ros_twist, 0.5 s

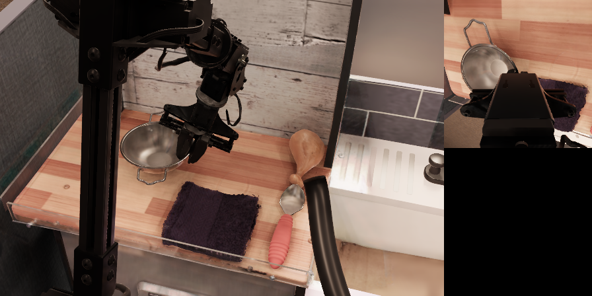R 317 36 55, -4 31 -95, 7 -95 -32, 6. Camera -211 -176 560, 71 23 -66, 30 -95 0

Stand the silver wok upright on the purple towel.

twist: {linear: {x: -0.085, y: -0.092, z: 0.005}, angular: {x: 0.00, y: 0.02, z: 0.02}}
gripper: {position: 0.000}
